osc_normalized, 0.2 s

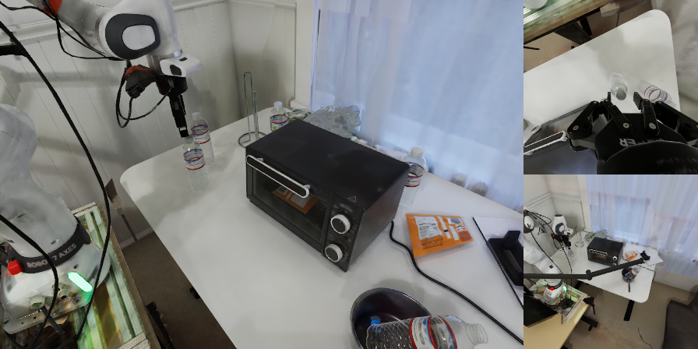R 372 166 226, -1 0 -100, 33 94 0, 54. Camera 153 -582 632, 42 66 -62, 82 -57 -6

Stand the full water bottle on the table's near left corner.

[0.002, -0.002, -0.085, 0.000, 0.000, 0.000, -0.26]
